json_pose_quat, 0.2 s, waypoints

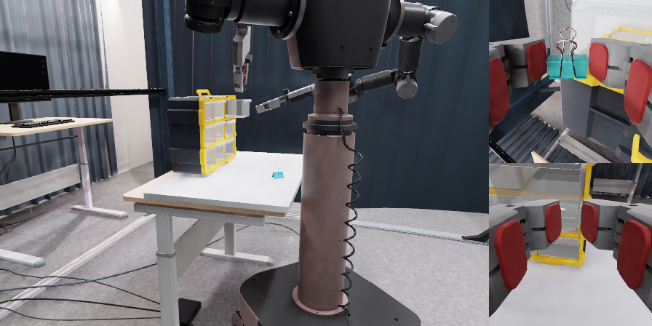R 589 -60 249, 54 77 -34, 82 -57 -1, 26. L 618 17 354, 54 -23 -81, -59 58 -56, 38. Camera -808 679 355, 88 -42 -23, -43 -90 0
{"right": {"position": [0.589, -0.060, 0.249], "rotation": [0.267, -0.729, -0.376, -0.506], "gripper": 0.026}, "left": {"position": [0.618, 0.017, 0.354], "rotation": [0.208, -0.396, 0.865, -0.227], "gripper": 0.038}}

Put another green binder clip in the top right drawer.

{"right": {"position": [0.587, -0.058, 0.245], "rotation": [0.268, -0.728, -0.375, -0.507]}, "left": {"position": [0.620, 0.017, 0.351], "rotation": [0.202, -0.398, 0.868, -0.218]}}
